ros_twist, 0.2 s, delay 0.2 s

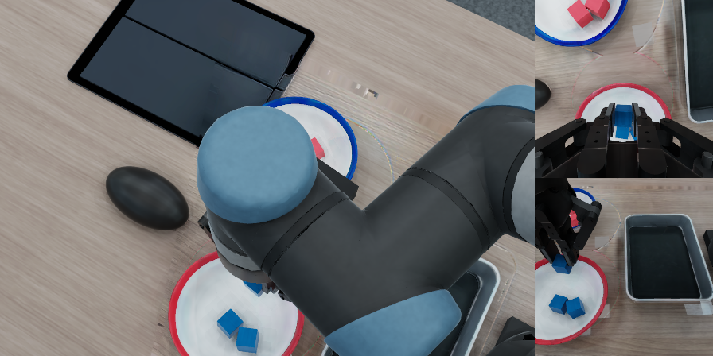R 316 43 77, 0 0 -100, -99 12 0, 19. Camera 220 190 765, 19 -32 -93, -86 -51 0

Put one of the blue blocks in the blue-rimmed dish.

twist: {linear: {x: 0.110, y: -0.261, z: 0.002}, angular: {x: 0.00, y: 0.00, z: 1.52}}
gripper: {position: 0.000}
